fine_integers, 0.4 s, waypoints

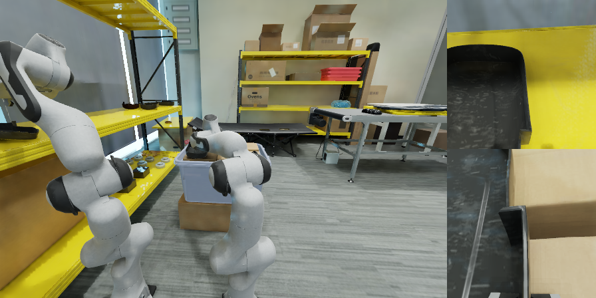R 585 -19 565, 54 15 -83, 3 -99 -16, 6. L 87 608 890, -4 69 -72, 100 -1 -6, 44. Camera -520 -225 943, 94 9 -32, 10 -100 0
58520,-1876,56458,-28563,290,-8468,619,8733,60832,89015,-17873,-17248,-6587,4383

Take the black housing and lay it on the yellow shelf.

58382,-1757,56443,-28538,300,-8431,0,8673,60607,88920,-17938,-17258,-6660,4333
